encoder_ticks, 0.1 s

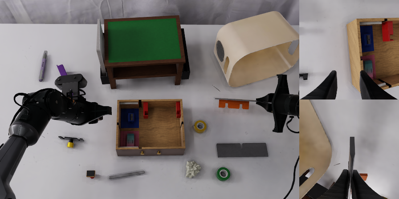R joints -27 114 -70 53 45 30, 438 -324 80, 46 42 -78, -87 4 -50, 4. L joints -13 93 -65 -23 48 2, 354 166 148, 28 -32 -90, -6 -95 32, 27. Camera -9 8 972, 45 1 -89, 2 -100 0
1741,3347,1254,2646,2559,2385,4,1901,3107,1307,1785,2594,2074,27

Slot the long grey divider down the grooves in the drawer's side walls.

1754,3324,1263,2628,2541,2366,0,1895,3133,1290,1742,2619,2066,28
